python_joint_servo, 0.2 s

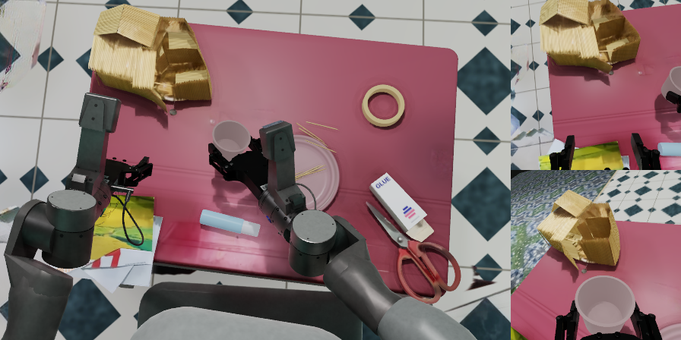R joints 11 16 -57 -68 43 -3 -8, 429 54 82, 68 56 -47, 45 -83 -33, 60. L joints 20 17 9 -119 -25 61 16, 369 221 170, 57 -7 -82, -13 -99 0, 70. Camera 93 -13 1279, 24 2 -97, 7 -100 0
right.servo_j([0.197, 0.273, -1.000, -1.181, 0.743, -0.054, -0.148])
right.gripper.move(0.060)
left.servo_j([0.341, 0.304, 0.165, -2.086, -0.437, 1.072, 0.275])
left.gripper.move(0.070)

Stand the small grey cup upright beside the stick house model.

right.servo_j([0.253, 0.212, -1.074, -0.972, 0.570, -0.261, -0.111])
right.gripper.move(0.047)
